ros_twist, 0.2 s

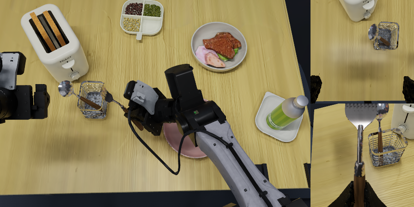R 280 31 191, 15 82 -55, 96 -26 -12, 13. L 276 249 308, 45 -2 -89, -2 -100 1, 94. Camera 40 -28 873, 36 -1 -93, -2 -100 0

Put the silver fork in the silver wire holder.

right_twist: {linear: {x: 0.052, y: 0.062, z: 0.019}, angular: {x: 0.12, y: -0.09, z: 0.08}}
right_gripper: {position: 0.000}
left_twist: {linear: {x: 0.000, y: 0.000, z: 0.000}, angular: {x: 0.00, y: 0.00, z: 0.00}}
left_gripper: {position: 0.094}
